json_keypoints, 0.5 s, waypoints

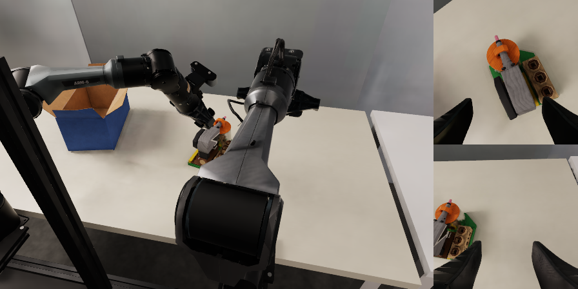R 266 -319 269, 70 -7 -71, -10 -100 1, 54. L 323 -122 178, 52 -19 -83, -56 -81 -16, 76. Camera -316 -294 630, 75 15 -64, 20 -98 1
{"right": {"points": [182.6, -310.6, 354.2, 270.0, -282.4, 268.4, 262.9, -356.4, 269.1]}, "left": {"points": [260.5, -98.5, 278.4, 295.8, -160.5, 170.7, 349.4, -82.8, 186.0]}}

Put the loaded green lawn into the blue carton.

{"right": {"points": [182.5, -310.5, 354.1, 269.9, -282.4, 268.4, 262.9, -356.1, 269.0]}, "left": {"points": [231.8, -110.4, 249.3, 292.3, -172.2, 153.2, 318.9, -79.9, 158.8]}}
